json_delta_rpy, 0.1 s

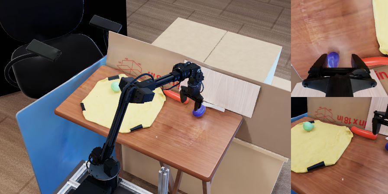R 377 -124 70, 1 0 -100, 24 97 0, 52. Camera -566 -474 987, 65 37 -67, 50 -87 0

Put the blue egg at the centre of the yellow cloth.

{"arm": {"position": {"x": 4.1, "y": -3.5, "z": -0.2}, "rotation": {"roll": -0.2, "pitch": 0.1, "yaw": -0.5}}}
